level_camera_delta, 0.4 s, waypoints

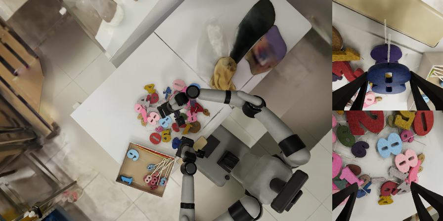R 19 1237 79, -19 97 -14, -86 -23 -45, 89. L 96 1293 -125, -17 98 6, -34 0 -94, 66. Camera 1366, 0 100 6, 100 0 0

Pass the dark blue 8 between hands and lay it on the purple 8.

R500504496500501498501 L500508502501500498459
